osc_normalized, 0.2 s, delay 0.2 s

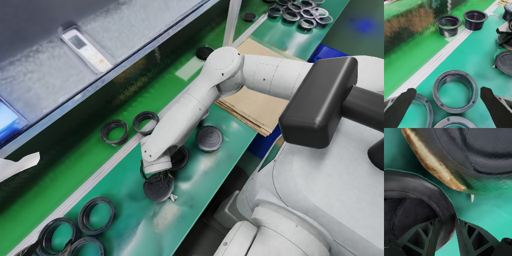R 359 76 19, 21 -17 -96, 62 79 0, 18. L 368 451 201, 47 -60 -64, -79 -61 0, 82. Camera 109 197 755, 30 -38 -87, -78 -62 0

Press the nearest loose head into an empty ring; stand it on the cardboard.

[-0.004, 0.013, 0.103, 0.000, 0.000, 0.000, 1.00, 0.000, 0.000, 0.000, 0.000, 0.000, 0.000, -1.00]
